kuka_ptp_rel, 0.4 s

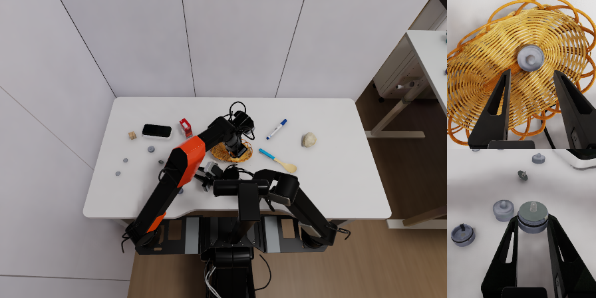R joints 64 132 -43 -80 1 2, 229 146 55, 43 89 -15, 90 -43 0, 26. L joints -47 136 -126 62 -2 1, 320 -24 61, 21 -23 -95, -74 -67 0, 40. Camera -167 38 937, 49 -1 -87, 0 -100 1

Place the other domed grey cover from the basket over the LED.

R: GRIP(0.0)
L: PTP_REL {A1 0.03, A2 0.05, A3 -0.32, A4 0.22, A5 -0.01, A6 0.01}
L: GRIP(41.5)
